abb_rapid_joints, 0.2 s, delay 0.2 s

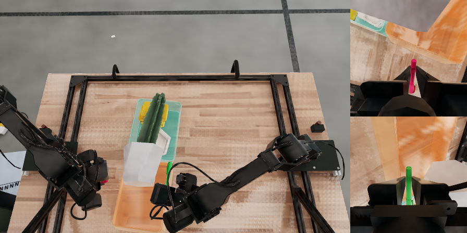R joints 29 128 102 -40 34 124, -163 37 105, 34 55 -76, 10 78 61, 10. L joints -37 72 46 -53 -15 -56, -124 265 113, 7 -29 -95, -97 -24 0, 10. Camera -317 -10 1010, 45 2 -90, 1 -100 -2
T_ROB_R: MoveAbsJ [29.2,128.1,102.0,-40.2,34.3,124.2], vmax, fine, tool0;
T_ROB_R: g_MoveTo 9.7;
T_ROB_L: MoveAbsJ [-36.8,71.7,45.8,-53.3,-15.1,-56.0], vmax, fine, tool0;
T_ROB_L: g_MoveTo 9.6;

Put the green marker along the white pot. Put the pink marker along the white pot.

T_ROB_R: MoveAbsJ [29.2,128.0,101.7,-39.9,34.2,124.1], vmax, fine, tool0;
T_ROB_R: g_MoveTo 0.0;
T_ROB_L: MoveAbsJ [-43.0,78.3,47.3,-49.6,-26.0,-19.8], vmax, fine, tool0;
T_ROB_L: g_MoveTo 0.0;
